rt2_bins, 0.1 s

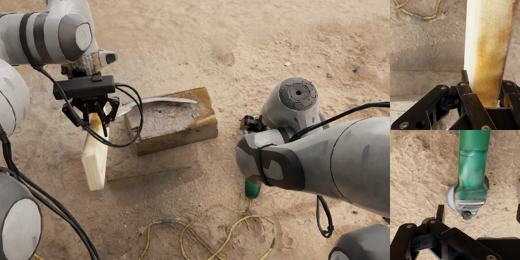R 490 -329 174, 32 -11 -94, 37 93 2, 88. L 549 115 238, -45 5 -89, 1 100 5, 31. Camera 59 -30 963, 52 -12 -85, -22 -98 0

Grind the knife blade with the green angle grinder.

0 130 128 126 128 129 126 0 127 127 128 128 129 126 255
